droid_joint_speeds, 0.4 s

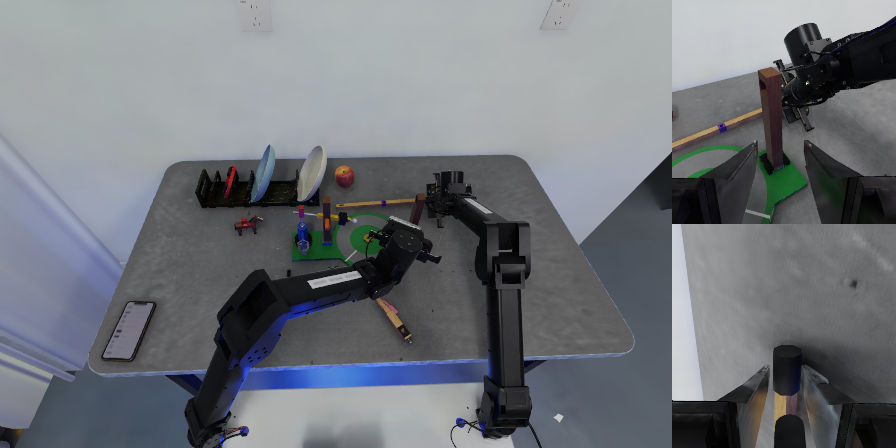R joints -1 142 112 -13 -3 86, 649 -303 22, 71 4 -70, -70 -6 -71, 25. L joints -57 120 89 12 -27 -7, 395 -165 181, 83 -46 -32, -49 -87 -1, 37. Camera -106 49 832, 63 -3 -78, -4 -100 1

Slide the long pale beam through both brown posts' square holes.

[0.00, 0.01, 0.01, -0.01, 0.00, 0.00, 0.73, 0.00, 0.00, 0.00, 0.00, 0.00, 0.00, 0.58]
